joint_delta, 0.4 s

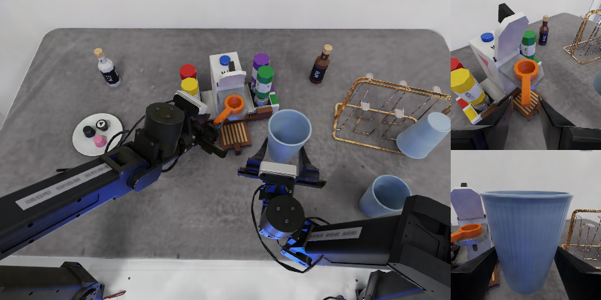R joints 61 94 24 73 71 -3, 297 -115 169, 99 -16 -3, -16 -99 0, 68. L joints -37 83 50 4 -1 0, 353 40 175, 70 -51 -50, -59 -81 1, 34. Camera -1 -3 726, 46 2 -89, 2 -100 -1

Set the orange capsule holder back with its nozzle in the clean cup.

R500500500500500500459 L501580536544501505501
